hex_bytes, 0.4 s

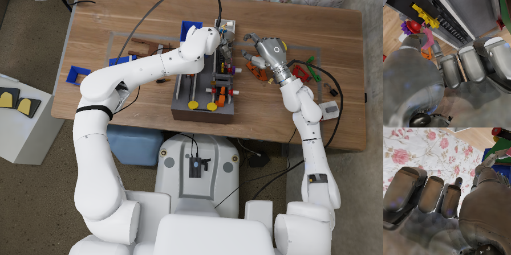R 206 823 490, -50 66 56, -12 58 -80, 30, tips -62 -141 236, -58 -180 237, -29 -143 139, -8 -144 134, 11 -149 126. L 147 874 458, 8 94 -34, 5 34 94, 10, tips -59 157 217, -59 176 219, -33 153 124, -12 156 120, 8 161 112. Camera 1037, 0 98 20, 100 0 0

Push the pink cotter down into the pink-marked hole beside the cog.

800800800800800800A9C8008008008008008008008008008008008008008008007FA7F97FC800800800FFF800800800800800800800800800800800800800800800
